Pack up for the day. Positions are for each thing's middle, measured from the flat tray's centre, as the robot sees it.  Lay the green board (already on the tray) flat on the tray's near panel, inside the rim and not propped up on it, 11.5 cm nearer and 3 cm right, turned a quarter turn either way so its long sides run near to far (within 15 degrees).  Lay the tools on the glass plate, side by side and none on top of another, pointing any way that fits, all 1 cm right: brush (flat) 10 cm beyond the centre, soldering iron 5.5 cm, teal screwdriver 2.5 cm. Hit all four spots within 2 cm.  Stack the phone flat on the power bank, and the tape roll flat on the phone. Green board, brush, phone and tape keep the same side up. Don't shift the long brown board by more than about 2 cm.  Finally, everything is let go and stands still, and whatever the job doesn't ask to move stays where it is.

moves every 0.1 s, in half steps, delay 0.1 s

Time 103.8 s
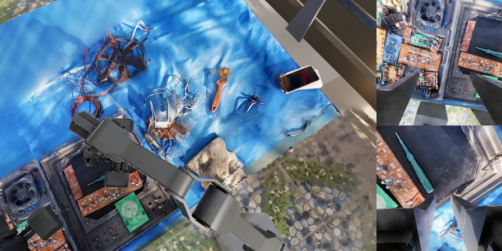C570 R455681286486599506512496599025 L411660231488597519573496569086

R561496536499570512500
R561498530501568512500
R560500526499564512500
R554498522499556512500
R545500517501546510500
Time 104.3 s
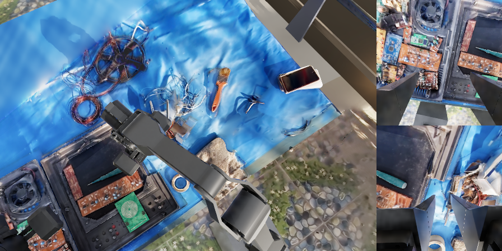C570 R470680294483597515564499577025 L411660231488597519573496569086

R533502509501534508500
R520502504500520504500
R508500503500508502500
hold
hold
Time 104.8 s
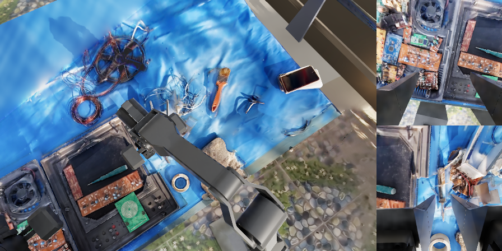C570 R474680295482597519576502565025 L411660231488597519573496569086

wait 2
R502510498
R502520498
R504524496
R504524496
R502524498
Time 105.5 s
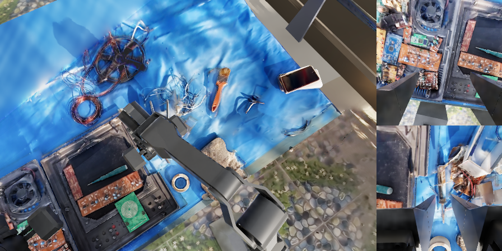C570 R475684294482597519576502565025 L411660231488597519573496569086

R502522498
R502524498
R504526498
R502524498
R500524498
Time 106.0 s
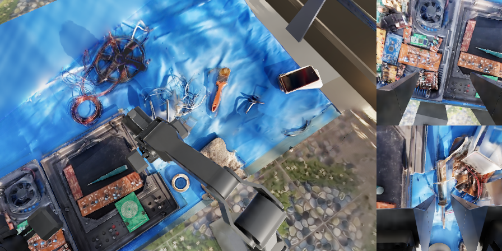C570 R476690294482597519576502565025 L411660231488597519573496569086

R500522500
R500518500
R500512502
R500510500
R498504500498498500475
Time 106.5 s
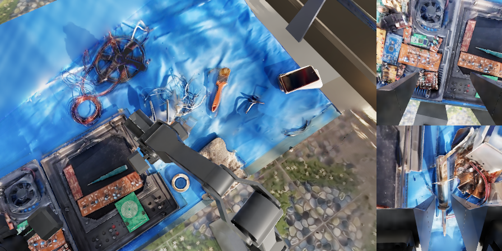C570 R476694294482597519576502565025 L411660231488597519573496569086

R500502500498498500475
R500500500500500500485
R500500500500500500486
R500500500500500500486
R500494500
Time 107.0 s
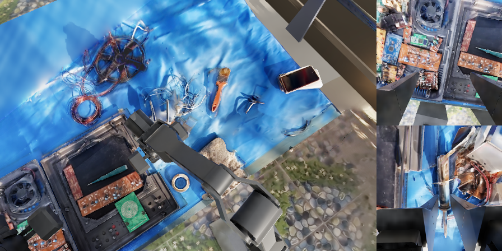C570 R476694294482597518575502566016 L411660231488597519573496569086

R500488500
R500480500
R500474500
R500472500
R500470500
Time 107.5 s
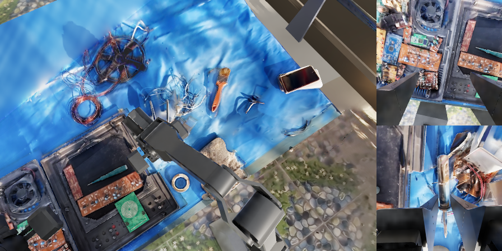C570 R476690294482597518575502566016 L411660231488597519573496569086

R500472500
R500472500
R500472500
R500470500
R500470498
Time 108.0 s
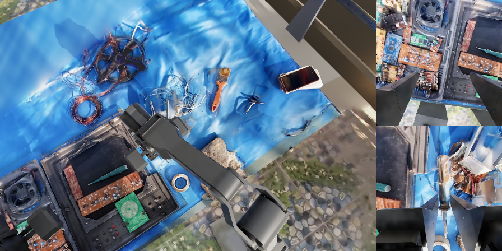C570 R476683294482597518575502566016 L411660231488597519573496569086

R500470498
R500482500
R502494500
hold
hold
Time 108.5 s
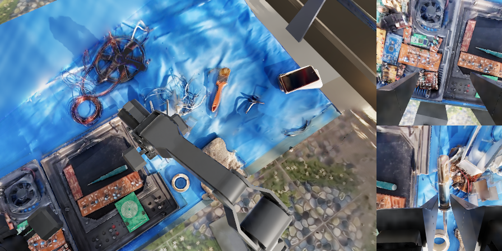C570 R476679294482597518575502566016 L411660231488597519573496569086

R496500500500498500490
R486498501500490500490
R472498497500478498490
R458498496502466498490
R448498493502458498490
R440498492502450498490
R435500487502444498490
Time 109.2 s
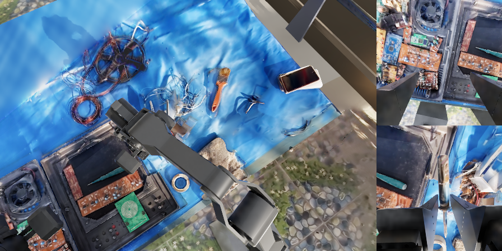C570 R465679293479597513553501585015 L411660231488597519573496569086

R431502483504440496490
R428504479506438499490
R426506477506436501490
R430506473504436500490
R437508472504438500490
